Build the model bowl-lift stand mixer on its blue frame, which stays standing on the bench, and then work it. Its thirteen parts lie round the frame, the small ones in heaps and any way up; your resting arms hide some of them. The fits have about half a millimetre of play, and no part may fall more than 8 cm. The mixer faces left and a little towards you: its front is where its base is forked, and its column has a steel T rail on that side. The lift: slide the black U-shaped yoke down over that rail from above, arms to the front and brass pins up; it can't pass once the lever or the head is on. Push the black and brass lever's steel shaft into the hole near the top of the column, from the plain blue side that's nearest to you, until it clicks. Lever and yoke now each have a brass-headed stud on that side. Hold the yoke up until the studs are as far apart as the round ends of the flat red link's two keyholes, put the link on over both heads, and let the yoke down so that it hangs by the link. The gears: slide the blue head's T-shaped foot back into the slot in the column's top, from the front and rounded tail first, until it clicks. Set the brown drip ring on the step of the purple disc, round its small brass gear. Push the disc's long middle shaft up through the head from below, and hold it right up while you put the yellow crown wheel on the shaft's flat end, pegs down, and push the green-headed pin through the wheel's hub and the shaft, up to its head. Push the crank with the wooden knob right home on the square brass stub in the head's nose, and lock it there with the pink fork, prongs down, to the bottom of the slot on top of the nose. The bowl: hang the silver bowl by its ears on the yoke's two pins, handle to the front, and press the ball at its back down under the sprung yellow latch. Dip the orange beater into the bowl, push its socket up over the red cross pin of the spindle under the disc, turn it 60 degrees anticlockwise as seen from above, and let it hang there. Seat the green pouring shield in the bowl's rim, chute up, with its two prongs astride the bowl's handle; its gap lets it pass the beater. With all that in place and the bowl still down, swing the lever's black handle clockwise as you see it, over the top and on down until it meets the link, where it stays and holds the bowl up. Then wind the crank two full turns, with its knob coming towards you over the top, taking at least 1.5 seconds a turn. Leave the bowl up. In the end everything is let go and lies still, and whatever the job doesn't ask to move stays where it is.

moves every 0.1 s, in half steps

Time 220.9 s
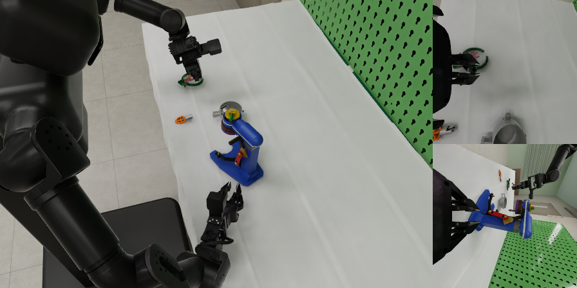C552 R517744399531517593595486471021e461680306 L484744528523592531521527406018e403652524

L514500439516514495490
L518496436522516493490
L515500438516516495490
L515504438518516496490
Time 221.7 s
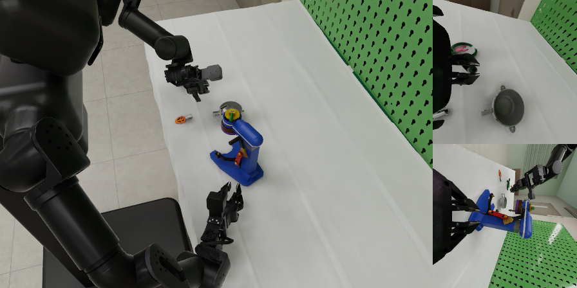C552 R517744399531517593595486471021e461680306 L491744511539577550507551414018e409660520

L491554490513510498490e498538482
L492534493506506500490e496526488
L491530495
L496528501
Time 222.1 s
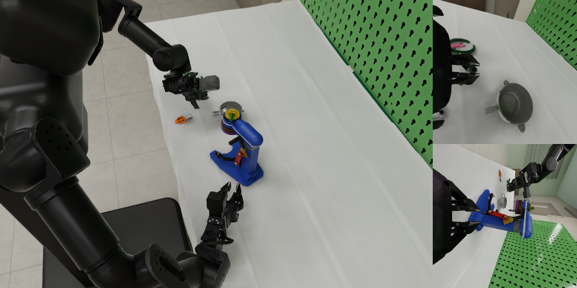C552 R517744399531517593595486471021e461680306 L491751510542575552505555417018e409665518

L496528499
L494524498
L496520499
L496516499
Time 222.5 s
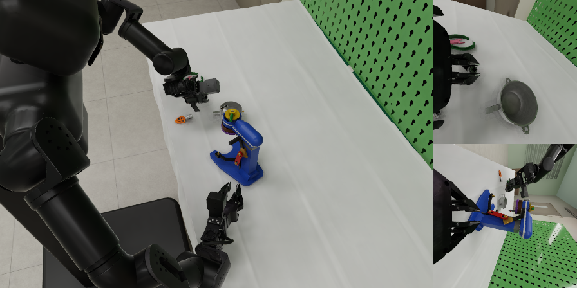C552 R517744399531517593595486471021e461680306 L491754510542575552505555417018e409666517

L496516499
L496518499
L494520498
L494514498
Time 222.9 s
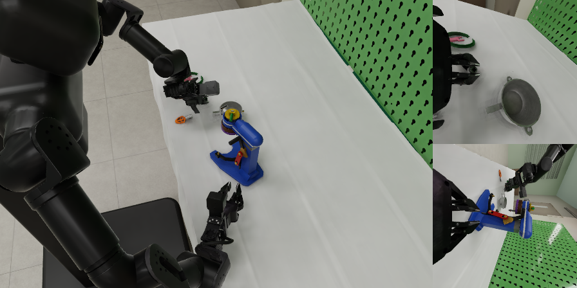C552 R517744399531517593595486471021e461680306 L491757510542575552505555417018e410667516

L496508499
L498506499
L498506499
L498504499
L496504499
L496504499
hold
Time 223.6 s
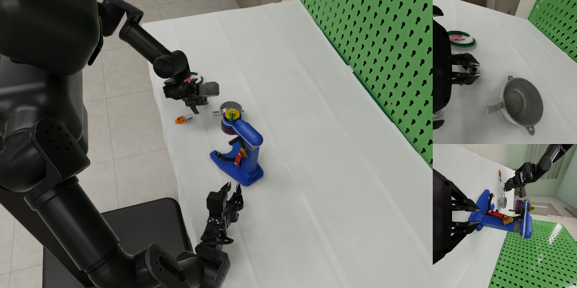C552 R517744399531517593595486471021e461680306 L490758510541575551504555416018e410668516

hold
hold
L500500500500500500518
L500500500500500500518
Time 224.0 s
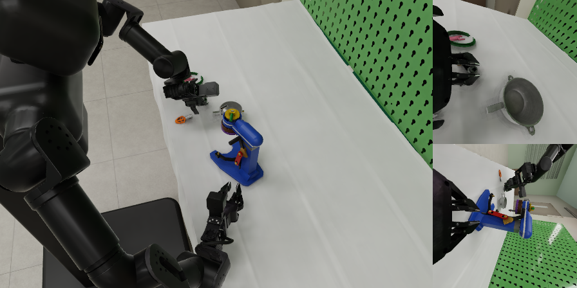C552 R517744399531517593595486471021e461680306 L490758510541575552505555417026e410668516

L500500500500500500515
L500502500500500500505
hold
hold
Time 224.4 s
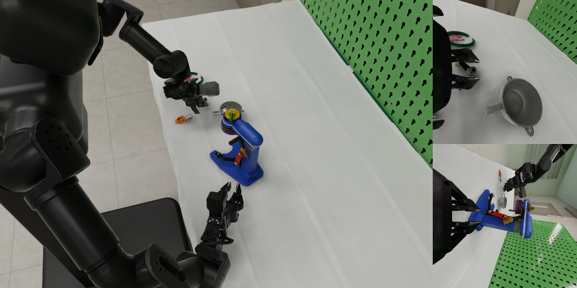C552 R517744399531517593595486471021e461680306 L491757510542575552505555417034e409667516

L496502499
L489488488
L482474479
L476452466
L469436460
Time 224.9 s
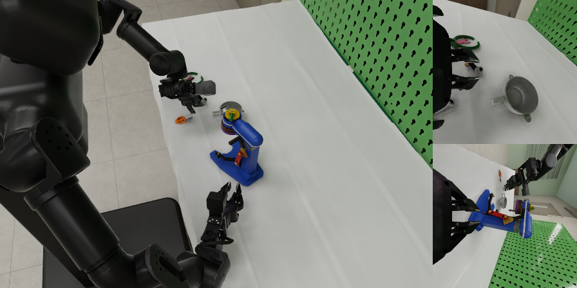C552 R517744399531517593595486471021e461680306 L486751504541575552505555417035e408666517

L481458475
L496486494
hold
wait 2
L497500509491510495495
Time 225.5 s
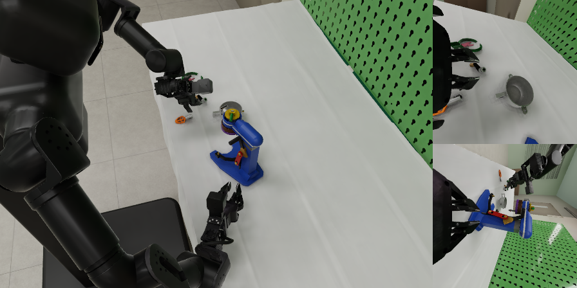C552 R517744399531517593595486471021e461680306 L485748502543576549503553415035e405663519

L492502516480520489495
L482504528479522488500
L478506526478522490500
L478506526478522490500
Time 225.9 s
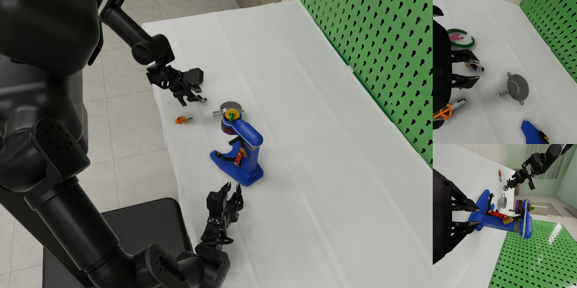C552 R517744399531517593595486471021e461680306 L484748506557577527492538408031e394655524

L480506527479522488500
L478508528480522491500
L476510532480522491500
L479510531479522488500
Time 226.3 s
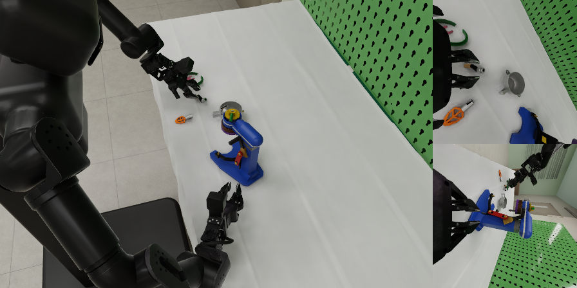C552 R517744399531517593595486471021e461680306 L482748509568574503478524405031e385647526

L476512532480520491500
L476512532480520491500
L481510531479522488500
L481512531480522489500
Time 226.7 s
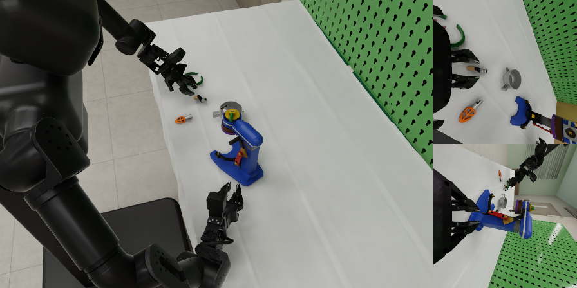C552 R517744399531517593595486471021e461680306 L479749514572566478463510408031e383647526

L482514528480522491500
L485512525480520491500
L488512523484516492500
L490512518487514494500
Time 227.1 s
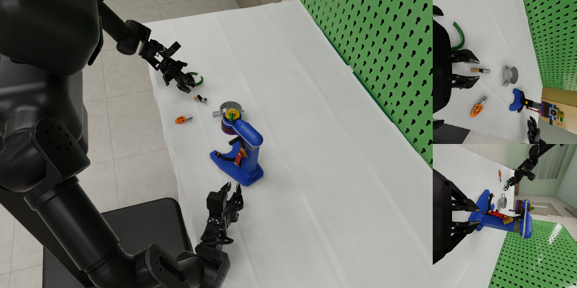C552 R517744399531517593595486471021e461680306 L476750518572556459450501413031e385654524

L491510514489512494500
L491508514487512494500
L493506514487514494500
L495508513491510495500
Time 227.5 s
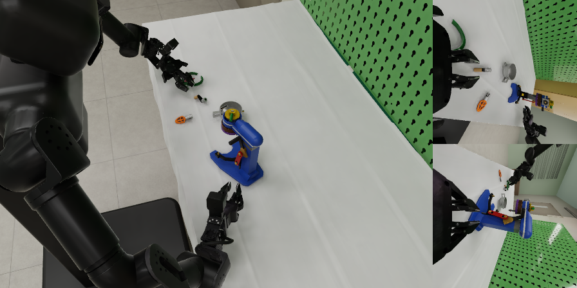C552 R517744399531517593595486471021e461680306 L475750520570549447442495419031e389662521

L500506506
hold
hold
hold
L518512483505498498500
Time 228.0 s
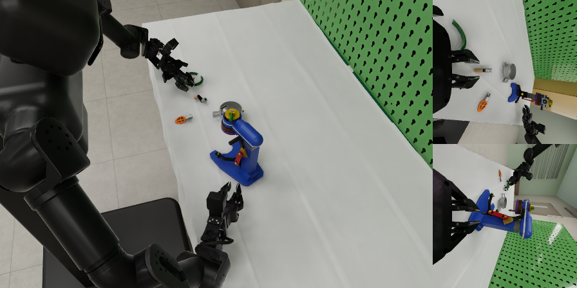C552 R517744399531517593595486471021e461680306 L475752521570548447442496419031e390664520

L537524466508494496500
L541522459
L536518468
L530514481
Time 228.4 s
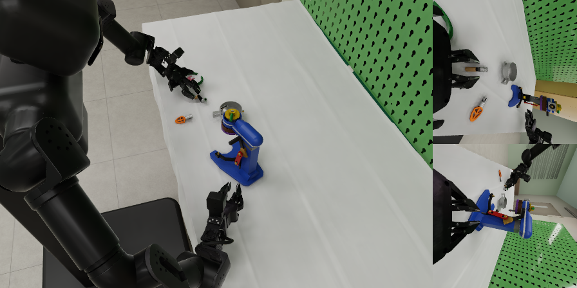C552 R517744399531517593595486471021e461680306 L482756514572548450443499418031e393667519

L524512487
L514506496503498499474
L506500500502498501474
L502498501500500500484
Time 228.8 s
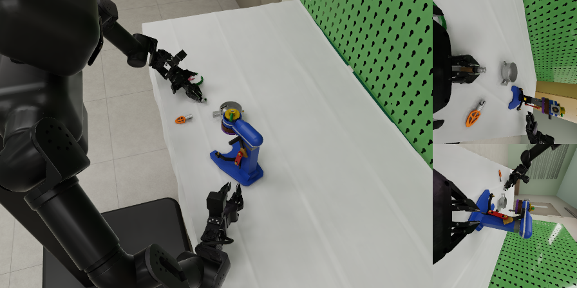C552 R517744399531517593595486471021e461680306 L484758513572549451444499417013e394669518

L502498501500500500493
L502498501500500500493
L503498499500500500493
L502486501
L500474500
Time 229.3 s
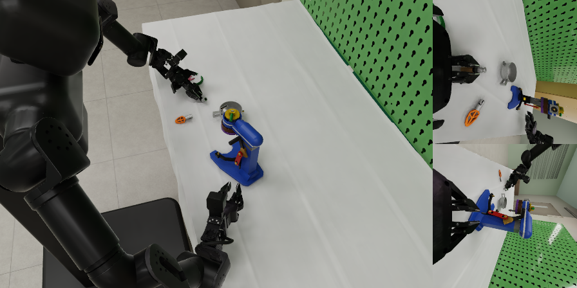C552 R517744399531517593595486471021e461680306 L484756513572549451444499417013e394667519

L501454503
L502442501
L501460503
L501484503
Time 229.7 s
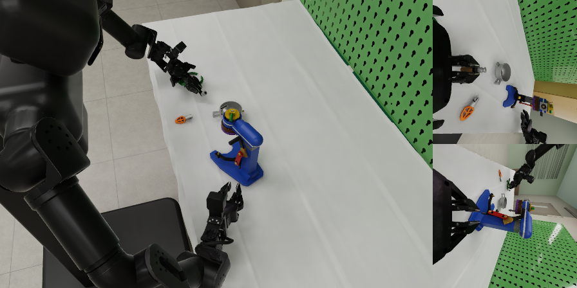C552 R517744399531517593595486471021e461680306 L484748513572549451444499417013e390659522

hold
hold
L512468466508506509490
L520436435517512518490
L533404423519514517490
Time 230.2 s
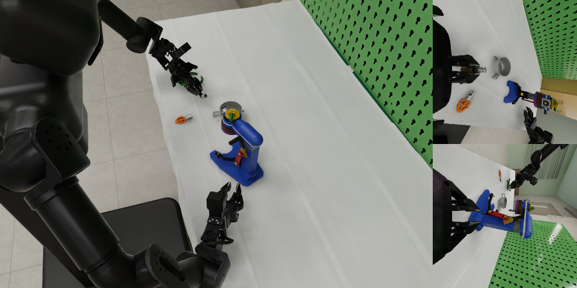C552 R517744399531517593595486471021e461680306 L485743505563560452440499420013e388651525

L535400423520514515490
L536402419518516515490
L537404417518516515490
L537404417519516517490
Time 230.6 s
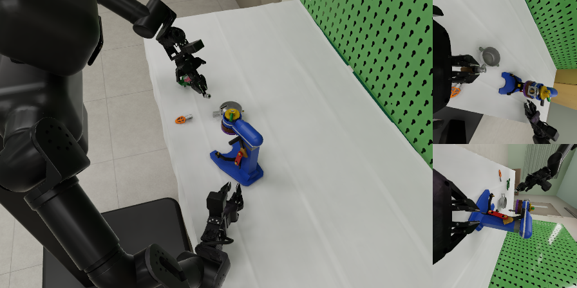C552 R517744399531517593595486471021e461680306 L490727490548576456433500426013e390643527

L537404416519516517490
L540402414518516515490
L539404412518516515490
L538410414518516515490
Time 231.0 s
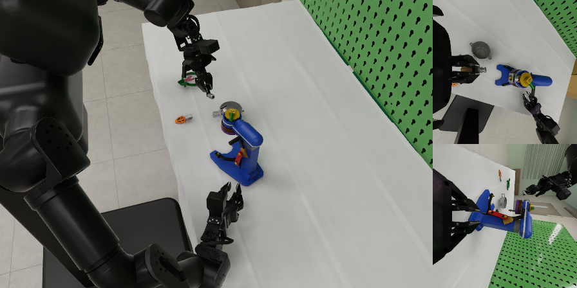C552 R517744399531517593595486471021e461680306 L494710474530588465426499433013e406644525

L538412414518518517490
L528460442518516517490
L523502470515514512490
L506526487513510513490
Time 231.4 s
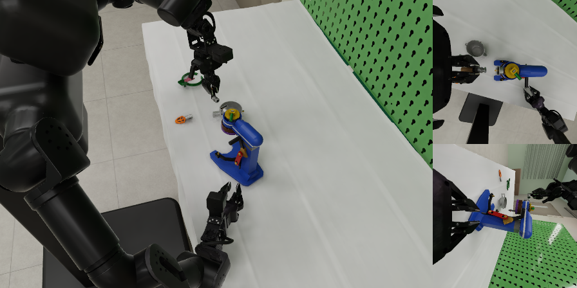C552 R517744399531517593595486471021e461680306 L499705464517595473420498441013e426642518

L503514492508504509490
L506504489
L511502487
L512504485e518484491
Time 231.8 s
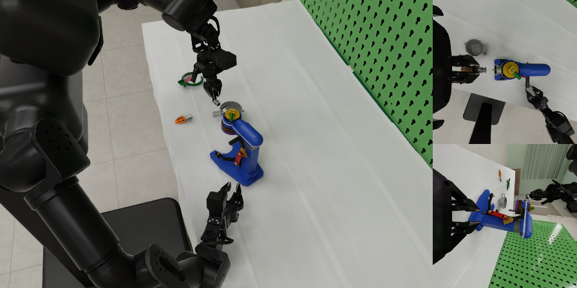C552 R517744399531517593595486471021e461680306 L500707462514596475419496441013e431642516

L509504486e517480493
L513500494502502501490
L512500489
L508502490
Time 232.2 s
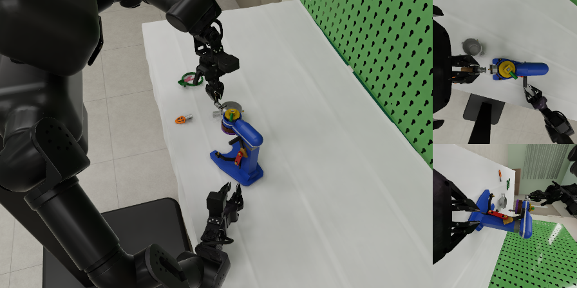C552 R517744399531517593595486471021e461680306 L502707460513596475418496442013e433639514

L506500496
Le505490498
Le504490499
hold
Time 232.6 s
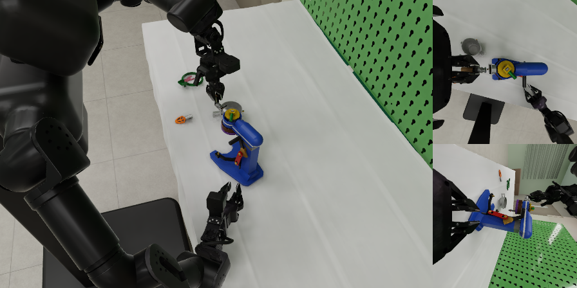C552 R517744399531517593595486471021e461680306 L502707459513596475418496442013e434638514

hold
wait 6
L498500499503500499490
hold
hold
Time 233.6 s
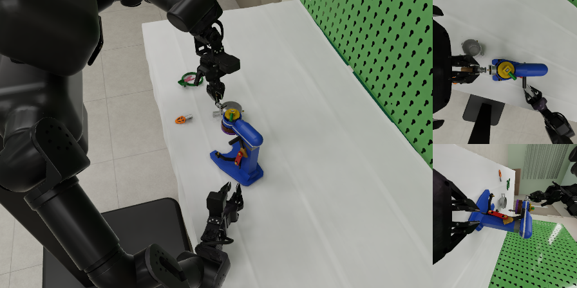C552 R517744399531517593595486471021e461680306 L502707460514596476419497442013e434638514

L499500497501500498490
L502500494e505482498
L505500491e510476495
L513496498
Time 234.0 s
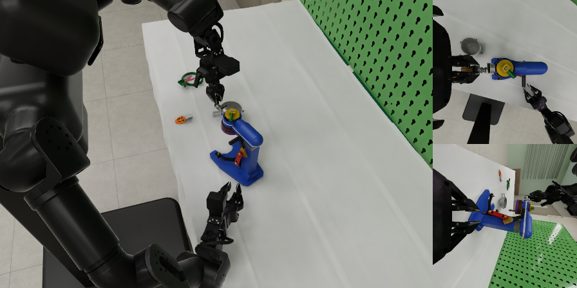C552 R517744399531517593595486471021e461680306 L502708458513596476419497442013e435636514

L515496493
L511496491
L510494491
L510494491
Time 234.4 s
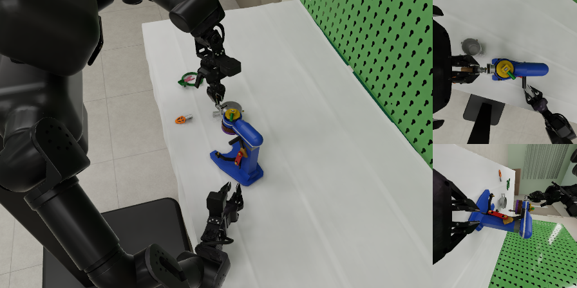C552 R517744399531517593595486471021e461680306 L503708459513597477419497441013e436636513

L510494491
L510494491
L510494491
L510494491
L510494491
L510494491
L510494491
L510494491
L510494491
L510494491
L510494491
L510494491
L510494491
L510494491
L510494491
L504496495
L500496500501502498490
L502498501
L498500506500500500490
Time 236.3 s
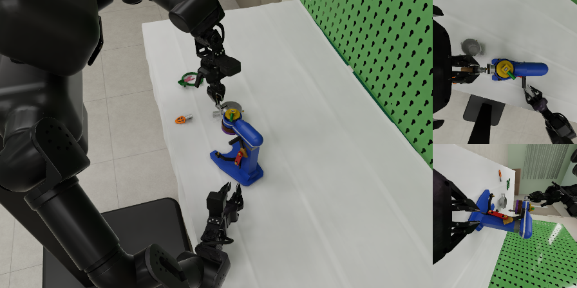C552 R517744399531517593595486471021e461680306 L503708459513596477419497442013e436635513

L493502508501498503490e494480504
L494500511e496478505
L504496512
L504496506
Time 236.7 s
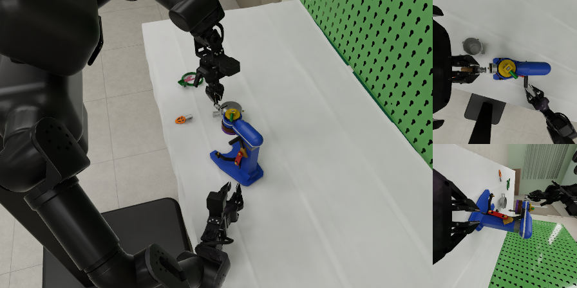C552 R517744399531517593595486471021e461680306 L501708459512597477419496442013e435633513

hold
hold
hold
hold
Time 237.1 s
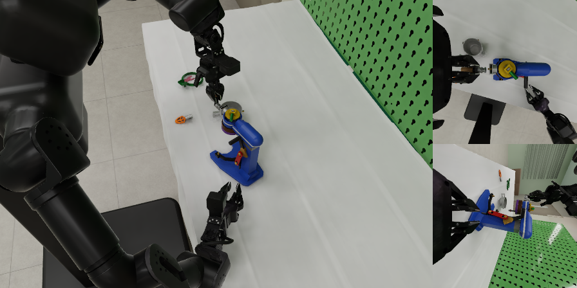C552 R517744399531517593595486471021e461680306 L502708460512597478419497441013e435633514

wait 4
L500498500505502487490
L503494499508504475490
L494496494503506486490
L494500494
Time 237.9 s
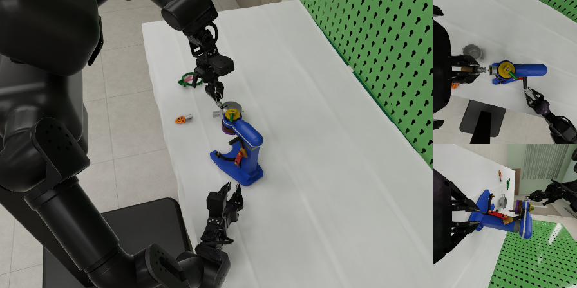C552 R517744399531517593595486471021e461680306 L502707460523596481418508443013e432634516

L497502497
L497502497
L497502497
L498502495
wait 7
L502500501502498501490
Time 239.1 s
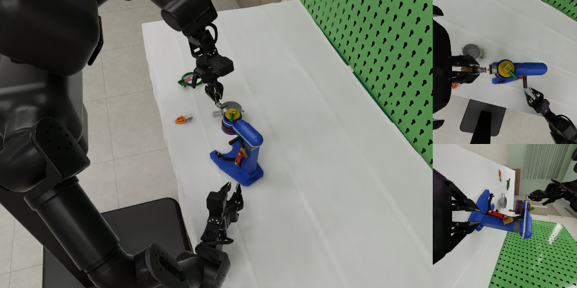C552 R517744399531517593595486471021e461680306 L502707460522596481418507443013e432634516

hold
L503498503
L501498504
L501500503
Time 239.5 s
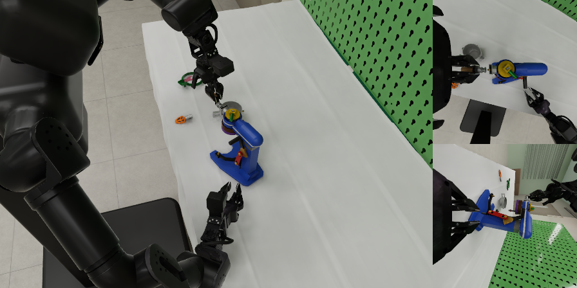C552 R517744399531517593595486471021e461680306 L502707460522596481418508443013e433634515

hold
hold
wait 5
L498498499
hold
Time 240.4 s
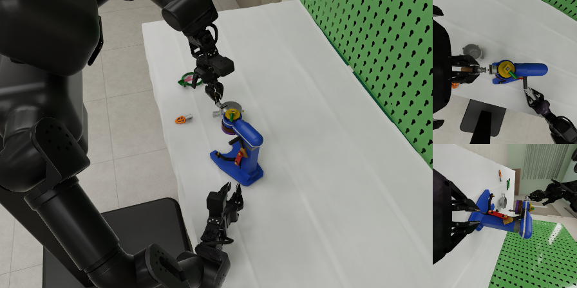C552 R517744399531517593595486471021e461680306 L502707460522596481419508443013e433633515

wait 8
L503500499
hold
hold
L503500499
L506500494e508484496
L508500490e511482493
L511500493
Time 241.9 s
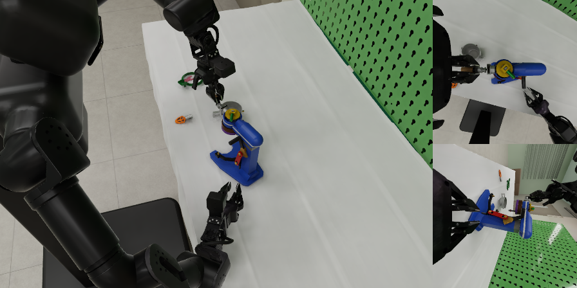C552 R517744399531517593595486471021e461680306 L503707458522596481418507443013e434632514

L510500491
L504500493
hold
hold
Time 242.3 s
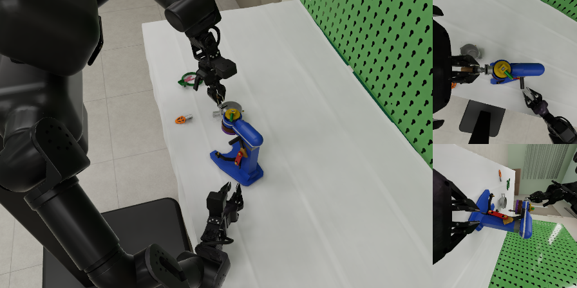C552 R517744399531517593595486471021e461680306 L504707457522596482418508443013e435632513

hold
L503500497
L504500493
L507500492
L507500492
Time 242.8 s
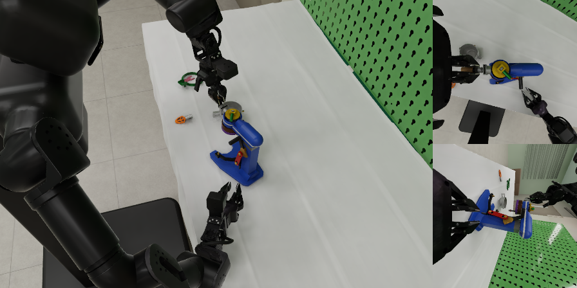C552 R517744399531517593595486471021e461680306 L505707457522596482418508443013e436632513

L507500492
L507500492e508484494
L504500495e506484496
hold
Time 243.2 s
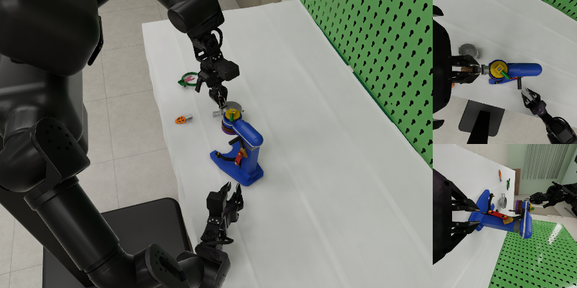C552 R517744399531517593595486471021e461680306 L505707455522596482419507442013e438630512

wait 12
L501500498
L501500498500500500518
L501500498500500500518
L500500500500500500514
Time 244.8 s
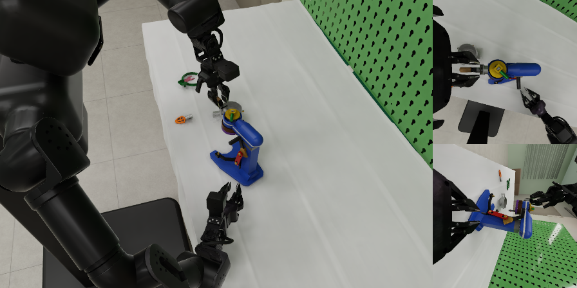C552 R517744399531517593595486471021e461680306 L506707455522596481418508443026e438630512

L499502504
L497502503
hold
hold
L494482504
